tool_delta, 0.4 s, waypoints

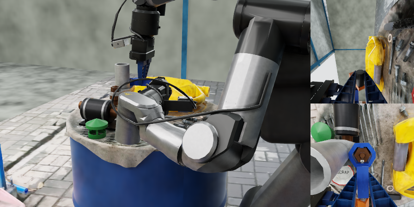R -42 277 1161, -9 100 2, 31 1 95, 22. L 41 298 1095, 40 1 92, 0 100 -1, 15. Camera 430, 0 29 96, 100 0 0

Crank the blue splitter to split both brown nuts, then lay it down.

R499501500500500500478 L500456507501499501485
